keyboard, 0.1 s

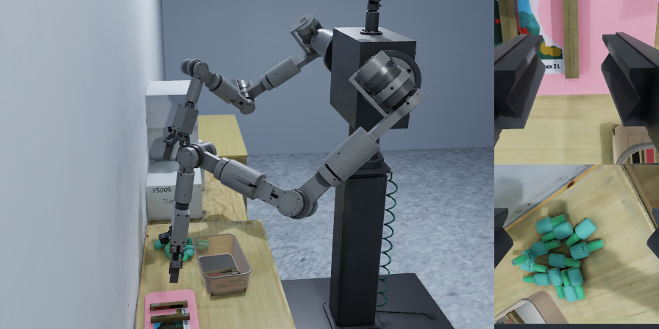R -273 715 1999, -31 91 -28, 38 39 84, 74. L -206 852 1438, -15 99 -2, -16 0 99, 34. Camera 972, 0 34 94, 100 0 0

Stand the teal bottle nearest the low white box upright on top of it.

R> a4 f20 s8 k1 e8 l2 L> z2
